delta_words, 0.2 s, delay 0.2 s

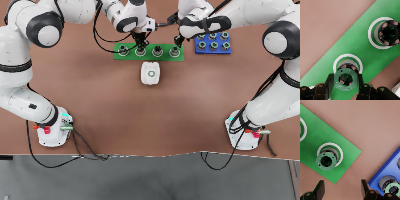R 214 1033 688, 9 100 -4, 78 -5 62, 64. L -49 1074 695, 1 100 -1, 69 -2 -73, 39. Camera 1142, 1 95 31, 100 -1 0

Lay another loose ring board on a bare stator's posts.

R right 0 open 1 L right 1 down 7 near 3 tipaway 0 close 10
